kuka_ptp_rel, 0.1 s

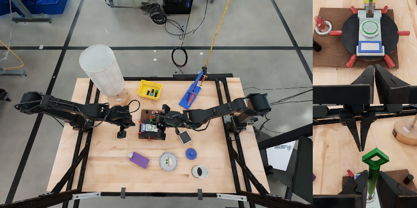R joints 7 101 62 5 14 10, -11 35 163, 16 83 -54, 98 -19 0, 10. L joints 0 70 32 -12 1 1, -8 146 102, -2 -65 -76, -100 2 1, 0. Camera -253 6 932, 41 1 -91, 1 -100 -1

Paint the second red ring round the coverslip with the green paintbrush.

R: PTP_REL {A1 0.10, A2 0.12, A3 -0.33, A4 0.44, A5 0.08, A6 0.06}
R: GRIP(0.0)
